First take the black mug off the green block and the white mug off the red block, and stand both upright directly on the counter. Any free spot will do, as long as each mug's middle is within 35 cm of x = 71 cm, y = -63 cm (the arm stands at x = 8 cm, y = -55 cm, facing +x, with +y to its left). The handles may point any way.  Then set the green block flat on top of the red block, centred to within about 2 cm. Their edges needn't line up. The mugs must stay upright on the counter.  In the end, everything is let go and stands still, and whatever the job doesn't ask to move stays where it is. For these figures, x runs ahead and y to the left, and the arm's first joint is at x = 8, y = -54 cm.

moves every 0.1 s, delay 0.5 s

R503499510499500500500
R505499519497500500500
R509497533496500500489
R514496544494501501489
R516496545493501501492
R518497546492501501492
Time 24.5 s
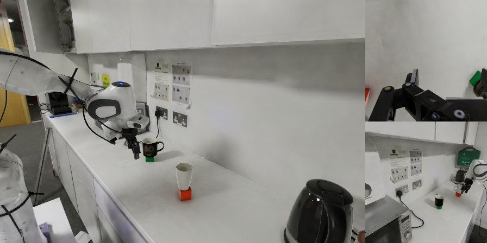C518 R445607441502597523447482583088e345513367

R518497545491501502492
R518496545491501502495
R519495546491501502492
R519495547491501502492
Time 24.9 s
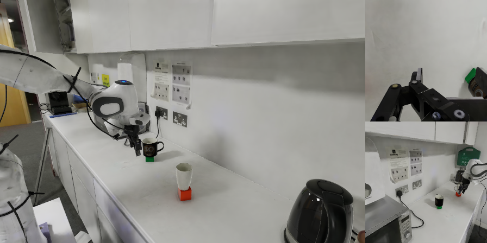C518 R447606453503598520446485583075e351513373

R519495547491501502492
R519495545491501502492
R518496540491501502493
R516496534492502501500
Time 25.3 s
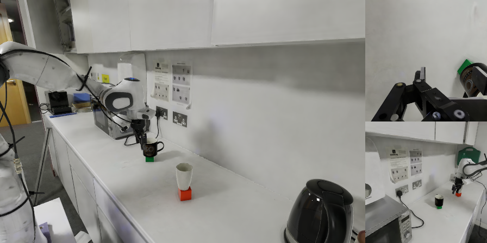C518 R450606465502599515447489584068e358513381

R514496528493502501500
R512496522494501501500
R510496517494501501500
R509496513495501500500
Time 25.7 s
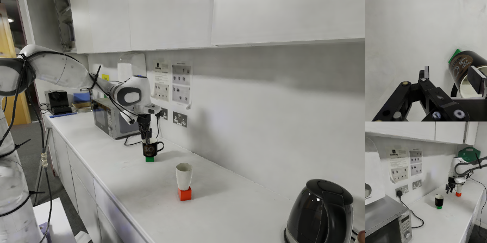C518 R454605478501600509447493584053e367515391

R507496511495501500500
R506496510495501500500
R505496509495501500500
R505496509496501500500
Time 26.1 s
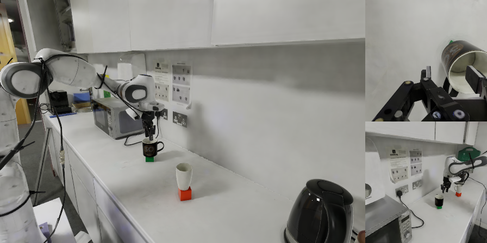C518 R456605486500600505447496585053e372518398

R504497507496501500500
R504497504497501500500
R503498501497501500500
R502497499497501500500
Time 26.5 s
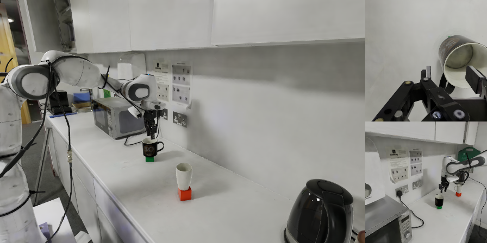C518 R458604490500600503447498585053e375520402

R501497498497501500500
R501497498497501500500
R501498499
hold
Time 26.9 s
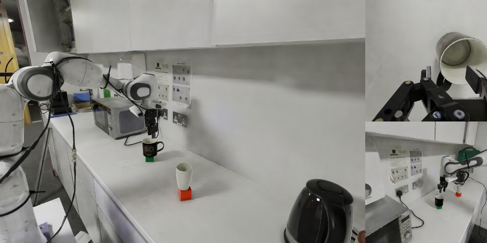C518 R458604491500600503447498585053e376520403

hold
hold
hold
hold
